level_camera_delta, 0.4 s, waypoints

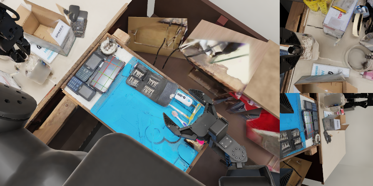R 110 710 116, -63 34 69, 74 0 68, 108. L -371 666 246, -14 99 -8, 45 13 88, 23. Camera 870, 0 98 18, 100 0 0

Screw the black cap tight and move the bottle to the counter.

R500500500501500500500 L490520500499500501477
